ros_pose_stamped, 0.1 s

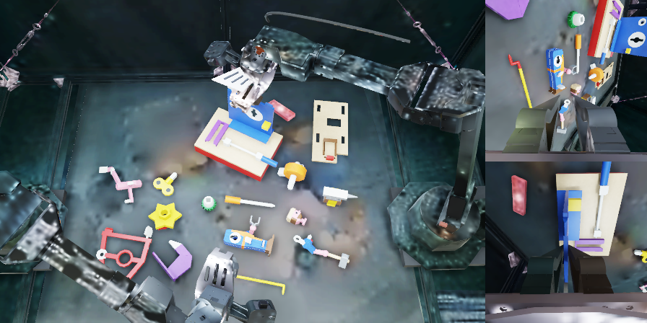R 249 -54 156, 9 11 -99, -88 48 -2, 5. L -112 -8 124, 66 -35 -66, 65 -17 74, 14. Camera -313 -21 961, 45 -1 -89, -1 -100 1
right_pose: {position: {x: 0.2489, y: -0.0544, z: 0.1560}, orientation: {x: -0.509, y: 0.858, z: 0.025, w: 0.066}}
right_gripper: {position: 0.0047}
left_pose: {position: {x: -0.1116, y: -0.0077, z: 0.1242}, orientation: {x: 0.743, y: 0.529, z: 0.184, w: 0.367}}
left_gripper: {position: 0.0141}

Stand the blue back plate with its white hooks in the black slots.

right_pose: {position: {x: 0.2465, y: -0.0557, z: 0.1467}, orientation: {x: -0.506, y: 0.860, z: 0.022, w: 0.057}}
right_gripper: {position: 0.0000}
left_pose: {position: {x: -0.1115, y: -0.0077, z: 0.1243}, orientation: {x: 0.742, y: 0.530, z: 0.183, w: 0.367}}
left_gripper: {position: 0.0142}
